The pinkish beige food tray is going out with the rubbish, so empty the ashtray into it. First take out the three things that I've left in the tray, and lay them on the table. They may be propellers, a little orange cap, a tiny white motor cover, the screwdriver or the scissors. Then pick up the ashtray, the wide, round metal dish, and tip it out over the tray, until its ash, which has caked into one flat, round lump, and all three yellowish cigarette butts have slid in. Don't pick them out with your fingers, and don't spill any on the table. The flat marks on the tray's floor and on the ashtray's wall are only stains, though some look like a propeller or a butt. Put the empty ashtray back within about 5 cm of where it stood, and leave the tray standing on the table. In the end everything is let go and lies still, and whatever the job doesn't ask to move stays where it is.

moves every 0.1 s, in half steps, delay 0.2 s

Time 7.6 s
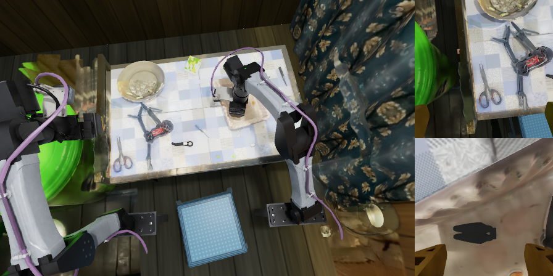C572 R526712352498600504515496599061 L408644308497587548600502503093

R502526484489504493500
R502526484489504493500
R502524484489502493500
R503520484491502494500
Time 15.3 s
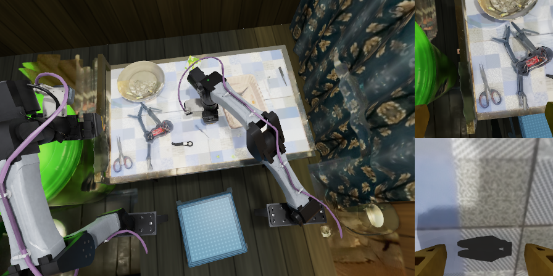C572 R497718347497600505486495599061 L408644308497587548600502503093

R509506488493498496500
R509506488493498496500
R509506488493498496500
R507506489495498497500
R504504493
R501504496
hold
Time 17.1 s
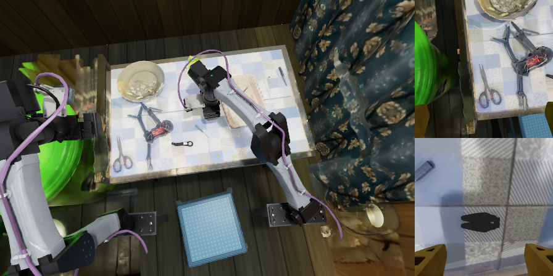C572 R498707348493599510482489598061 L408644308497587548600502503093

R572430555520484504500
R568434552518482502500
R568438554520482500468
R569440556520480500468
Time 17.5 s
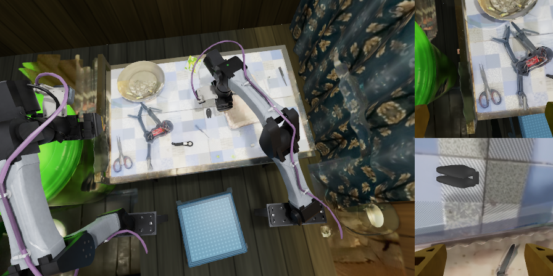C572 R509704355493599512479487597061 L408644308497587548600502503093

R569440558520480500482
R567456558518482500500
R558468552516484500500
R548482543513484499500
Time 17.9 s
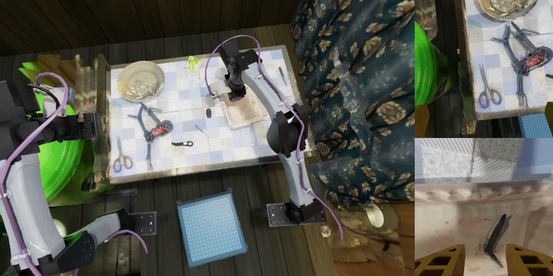C572 R522703363495599513470486594030 L408644308497587548600502503093

R536492539511486498500
R520490531511490498500
R509504523506494499500
R504512517504496499500
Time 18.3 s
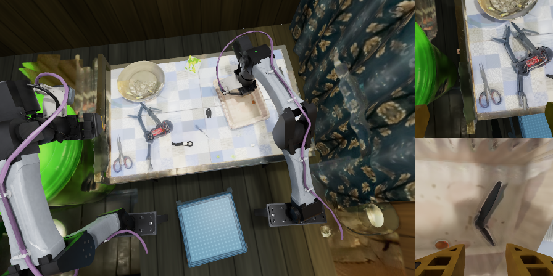C572 R531703368495599515464484592029 L408644308497587548600502503093

R506516518502498498500
R504514517
R506512518504500499500
R506508518
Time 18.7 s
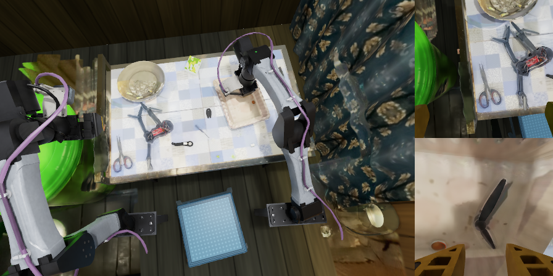C572 R531705368496599514462486591029 L408644308497587548600502503093

R508510518504500499500
R508512518
R508510518
R506500518
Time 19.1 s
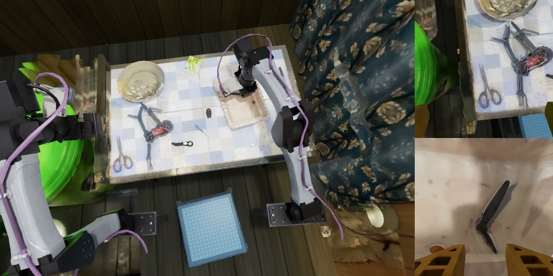C572 R532708368496599512461488591029 L408644308497587548600502503093

R504494519508502502500
R504494519508502502500
R504494519508502502500
R504494519508502502500
R502494519508502502500
R502494519508502502500
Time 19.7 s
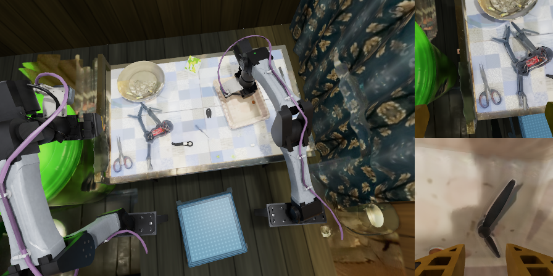C572 R532710368497599511460489591029 L408644308497587548600502503093

R498494516506502501500
R499494514
R497494512
R500496508
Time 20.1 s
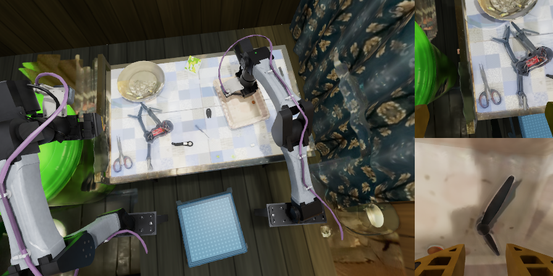C572 R533709369497599512461488591029 L408644308497587548600502503093

R500496508
R500496508
R500496508
R498496508
R500496508
R500496508
R501496506
R501496506
R499496506
R501496506
R499496506
R499496506
R499496506
R500502508
R502506511
R504512511502504500500
R504514509
R504518509
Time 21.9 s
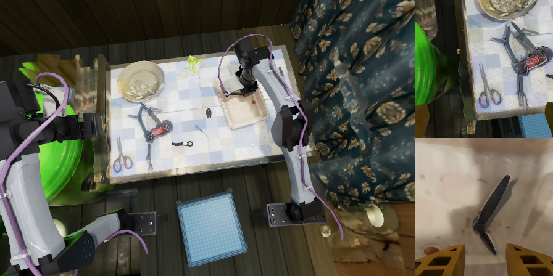C572 R533709370496599512461487591029 L408644308497587548600502503093

R504518509500504500500
R504518511500506500500
R504514509
R502512509500504500500
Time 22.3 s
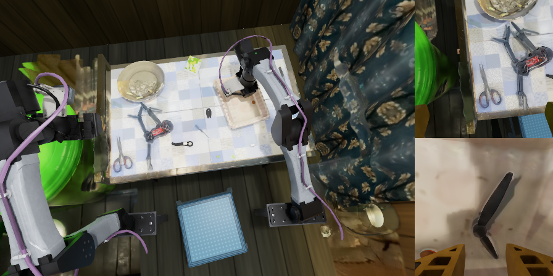C572 R534712370497599511462488592029 L408644308497587548600502503093

R501508506
R499510506500504500500
R499512504
R500516502498504498500
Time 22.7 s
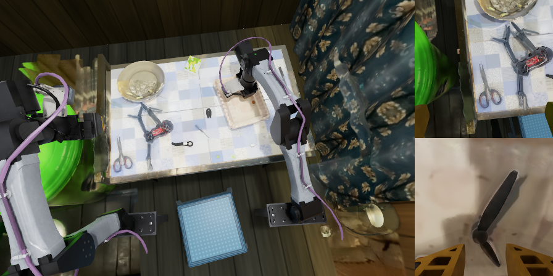C572 R534714371497599510462489592029 L408644308497587548600502503093

R500516500
R500516500498504498500
R500512500
R500518498498504498500
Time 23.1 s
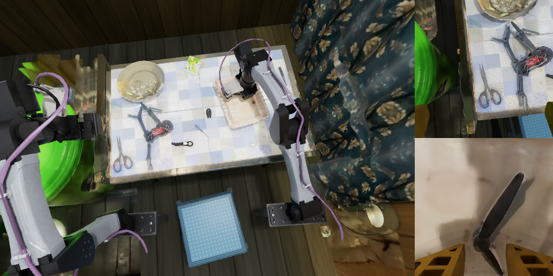C572 R534717370498600509462491592029 L408644308497587548600502503093

R500520498497504497500
R501524496
R501524496
R503528495495504497500
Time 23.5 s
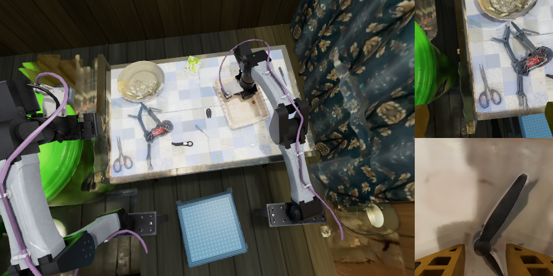C572 R534718370498600508462492592029 L408644308497587548600502503093

R504534493495504497500
R504538493493504496500
R500500500500500500500
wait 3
R500508500
R500514500
R500518500
R500518498500500500495
R501518496498500500495
R500518498498500500494
R500516500500500500494
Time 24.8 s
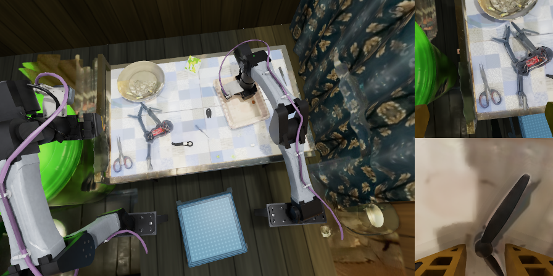C572 R534718370498600508462492592026 L408644308497587548600502503093

R500516502500500500494
R500516502500500500494
R500516502500500500494
R500516500500500500494
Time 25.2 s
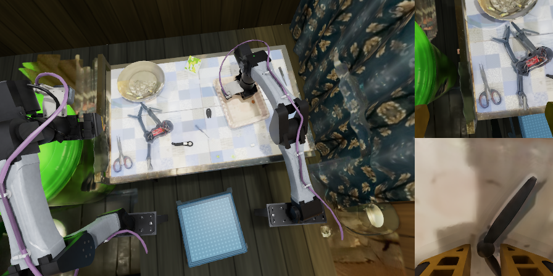C572 R534718370498600508462492592019 L408644308497587548600502503093

R500516500500500500494
R500516498498500500495
R500516498498500500495
R500516500500500500495
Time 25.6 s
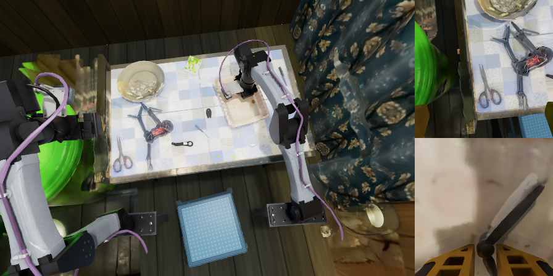C572 R534718370498600508462492592013 L408644308497587548600502503093

R500516500500500500507
R500516500
R500516500
R500516500
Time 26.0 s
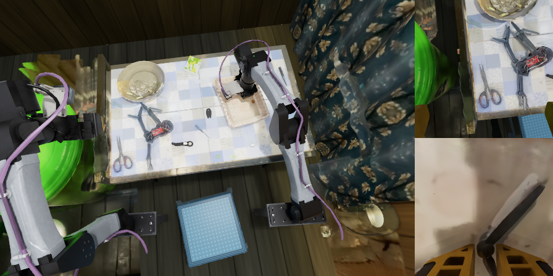C572 R534718370498600508462492592013 L408644308497587548600502503093

R500516500
R500516500
R500516500
R500516498
R500516498
R500500502502500500500
R499486506506500501500
R498466510509500504500
R495448511513500505500
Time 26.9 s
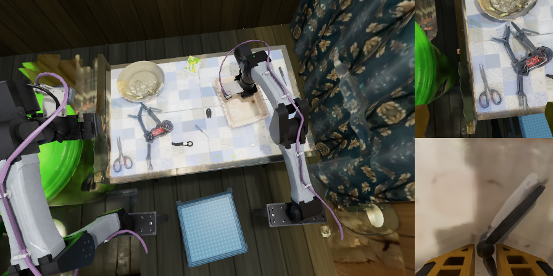C572 R534718370498600508462492592013 L408644308497587548600502503093

R495406515521502507500
R495364521530502511500
R527338518536514512500
R528352514532514511500
R555358510532524511500
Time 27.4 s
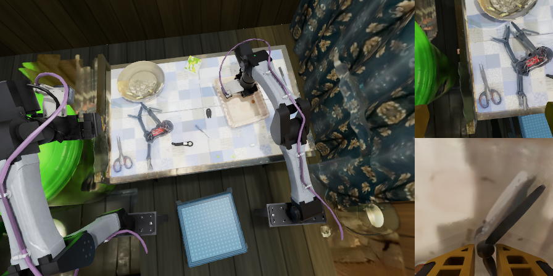C572 R534714371497599512462488592013 L408644308497587548600502503093

R570400507525532510500
R583434494517538508500
R587446495515540505500
R586446499517540506500
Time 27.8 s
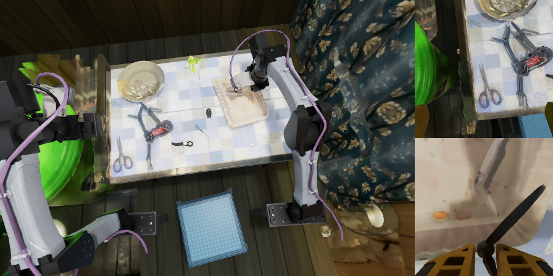C572 R544701370495598520472479594013 L408644308497587548600502503093

R584442500519540506500
R584440500520540504500
R575460496514538503500
R567484494508534502500
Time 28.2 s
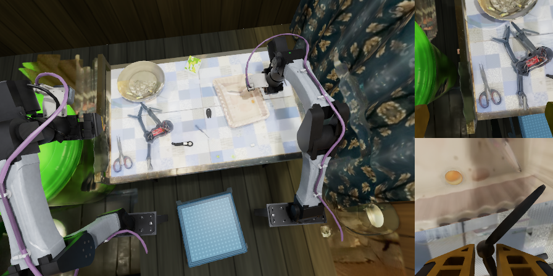C572 R558703367498598519490480598013 L408644308497587548600502503093

R557504492504530501500
R537520492498522500500
R519524496498516500500
R506530499496510499500
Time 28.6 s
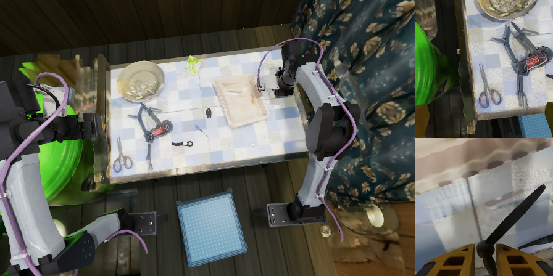C572 R569706365500599517504483598013 L408644308497587548600502503093

R503542497492508498500
R501540494492506498500
R501532494493506496500
R501522496497506497500
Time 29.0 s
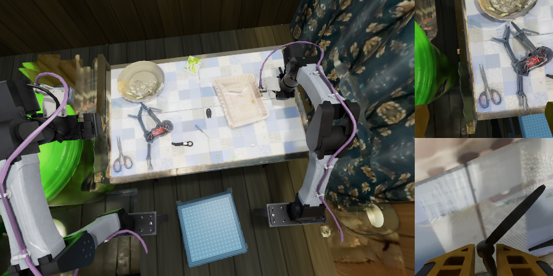C572 R571711365501599514508486599013 L408644308497587548600502503093

R500518498497506497500
R500518498497506497500
R501518496497506497500
R501514496497506497500
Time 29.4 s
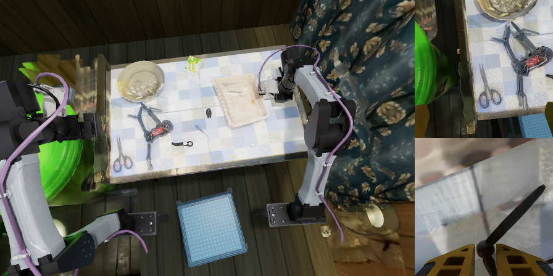C572 R571715364501599511508489599013 L408644308497587548600502503093

R501512496497506497500
R501512496497506497500
R500508498
hold
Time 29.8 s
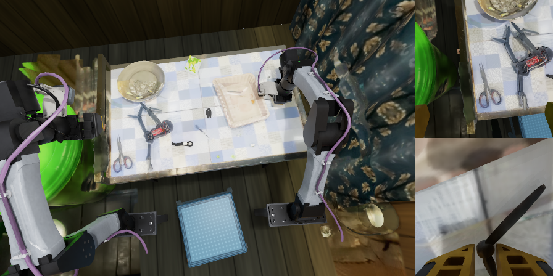C572 R571718363501600508508492599013 L408644308497587548600502503093

R500502500500504498518
R500502500500504498518
R501502496498504498512
R501504486494504499500
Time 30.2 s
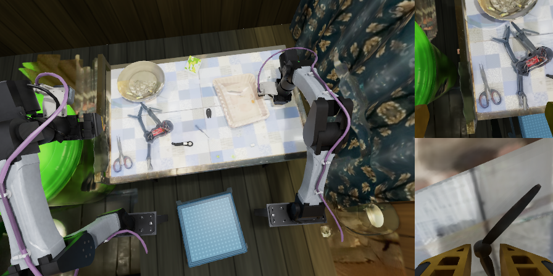C572 R571718365501599510508490599024 L408644308497587548600502503093

R501504486494504499500
R501504486494504499500
R499504485494504499500
R499504485494504499500
R499504485494504499500
R499504485494504499500
R499504485494504499500
R501504486494504499500
R501504486494504499500
R501504486494504499500
R500468492502504498500
R500430498513504499500
R487388503520500500500
R473344510531496501500
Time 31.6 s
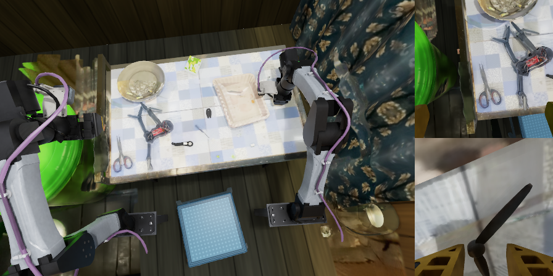C572 R571718365502599511509489599030 L408644308497587548600502503093

R473352512531496501500
R447376509522486501500
R426410502512480501500
R409430496504474499500
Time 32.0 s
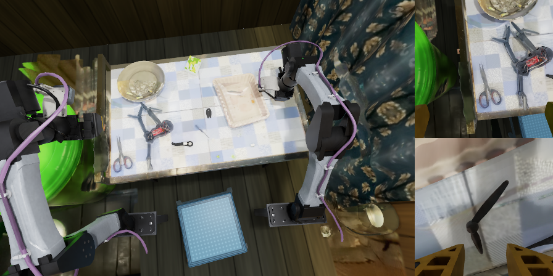C572 R569707366501598518507482598030 L408644308497587548600502503093

R426442492502478498500
R431470489494478499500
R438496484488478497500
R436512484484476497500
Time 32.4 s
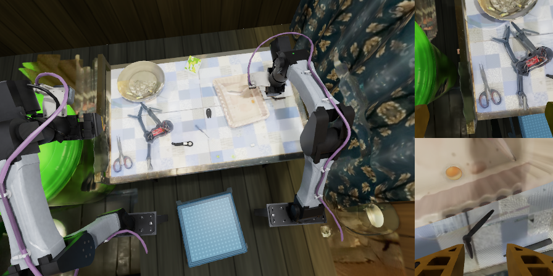C572 R558699366499598521498479598030 L408644308497587548600502503093

R435516479484474497500
R451516481486480497500
R471512485490486498500
R484510490492490500500
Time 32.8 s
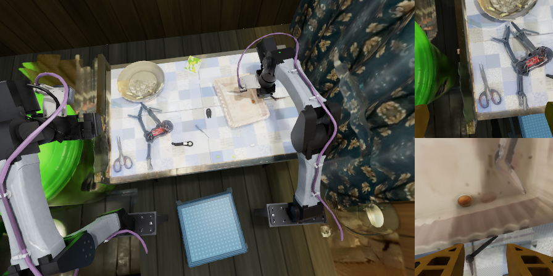C572 R548703364499599514488486598030 L408644308497587548600502503093

R485508493494492501500
R485506495494492501500
R483502494496492501500
R480502496496492501500
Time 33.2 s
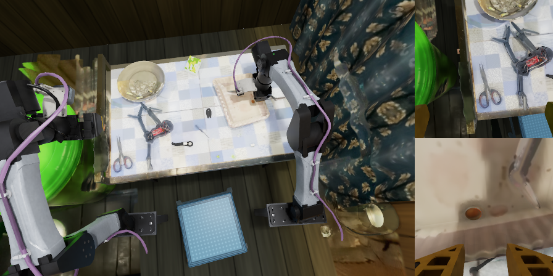C572 R547707363500600509486491599030 L408644308497587548600502503093

R481502494496490501500
R481500494496490501500
R483496494498492502500
R482488496500492502500
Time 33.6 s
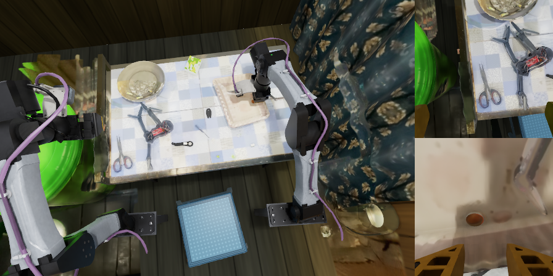C572 R547710363501600506485494599030 L408644308497587548600502503093

R482484496500492502500
R482484496500492502500
R484486497500492502500
R484486497500492502500
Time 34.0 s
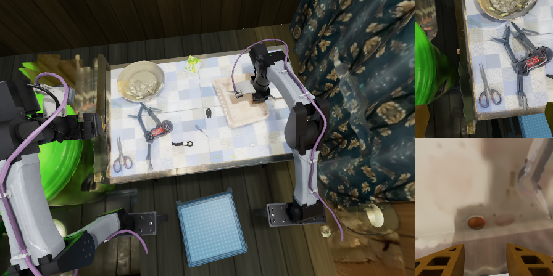C572 R547711363501600506485495599030 L408644308497587548600502503093

R484488497500494502500
R484488497500494502500
R484488497500494502500
R484488497500494502500
R484488497500494502500
R486488497500494502500
R491492496
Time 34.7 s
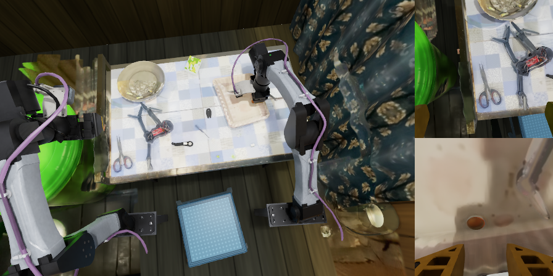C572 R546710363501600506484494599030 L408644308497587548600502503093

R497496495
hold
hold
hold
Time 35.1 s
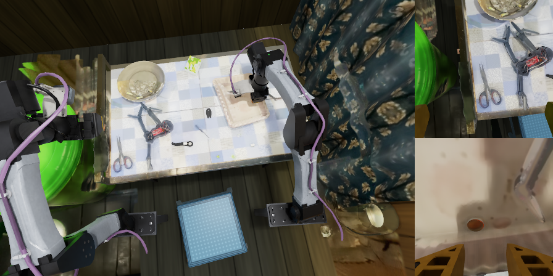C572 R545709363501600506482494598030 L408644308497587548600502503093

R498504498498496502500
R501510496
R501516496496494501500
R501518496494496501500
R501524496494496501500
R503524497494496501500
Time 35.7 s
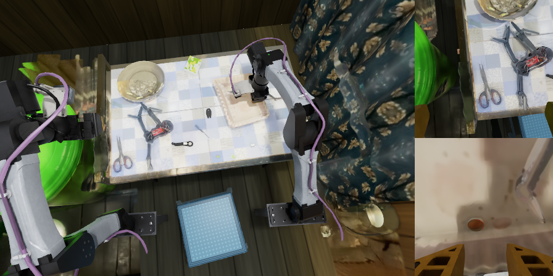C572 R545709362501600506480495598030 L408644308497587548600502503093

R502520498496494501500
R502514498496496501500
R502516498
R502520498496498501500
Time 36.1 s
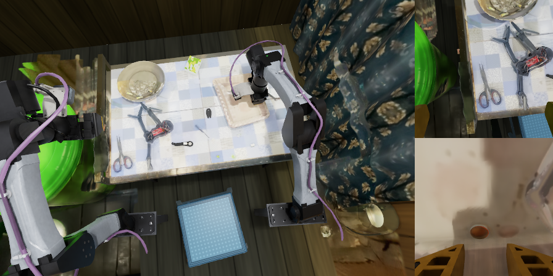C572 R545713362502600503478498597030 L408644308497587548600502503093

R503520497496500501500
R503518497
R503520497494500501500
R503524497494500501500
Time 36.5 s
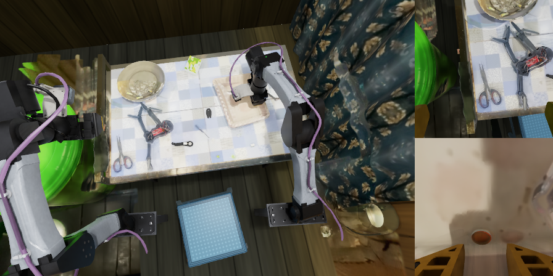C572 R545714361502600501477499597030 L408644308497587548600502503093

R503528495494500501500
R503520495
R503516497496502501500
R503520495
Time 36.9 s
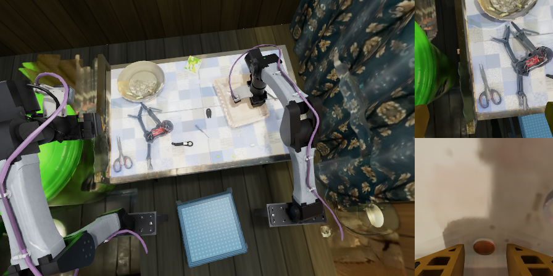C572 R545718361503600499476502597030 L408644308497587548600502503093

R504526493494502501500
R503524495494502501500
R504528493492502500500
R504534491492502500500
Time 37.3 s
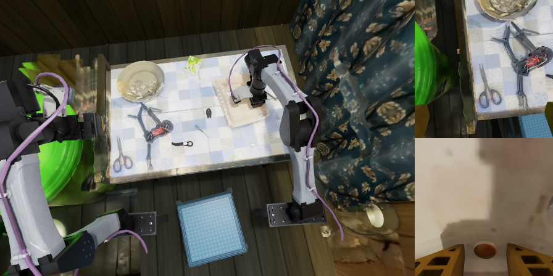C572 R545718361503600498476502597030 L408644308497587548600502503093

R500500500500500500500
hold
hold
hold
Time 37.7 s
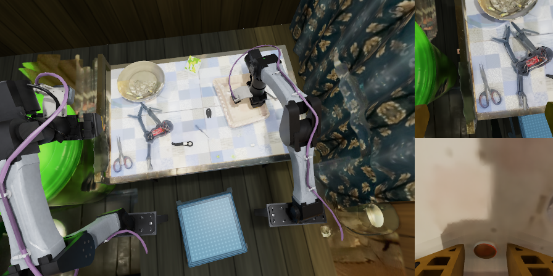C572 R545718361503600498476503597030 L408644308497587548600502503093

R500508500
R500514500
R500518500
R500518500500500500495
R500516500500500500495
R500516498500500500494
R501516496498500500494
R501516496498500500494
R501516494496500499494
